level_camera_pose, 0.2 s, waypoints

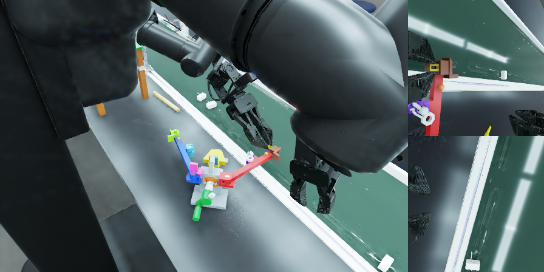R 245 576 407, 18 98 -2, 76 -15 -63, 29. L 190 621 664, 54 58 -61, -75 -1 -66, 14. Camera 717, 0 66 75, 100 0 0
R561644352518598498576485437029 L548655416554558439425499434014

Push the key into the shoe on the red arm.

R557646344530595495588470464030 L548655416554558439425499434000
